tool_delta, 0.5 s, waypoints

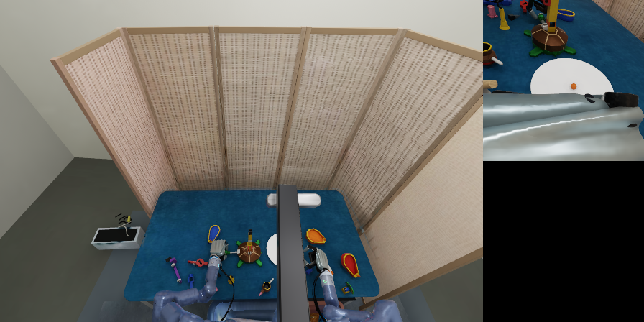R 350 1182 425, -80 49 33, 28 -18 94, 36, tips -34 80 132, -32 138 133, -28 83 92, -42 84 79, -72 97 93. L -90 1270 475, 48 87 0, 4 -2 100, 24, tips 17 82 123, 14 129 125, 15 85 84, 29 85 71, 58 99 87. Camera 1302, 0 72 70, 100 0 0

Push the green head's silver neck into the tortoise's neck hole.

R500500500500500500498t500499500i500500500 L488502507500499501476t500499501i500500500
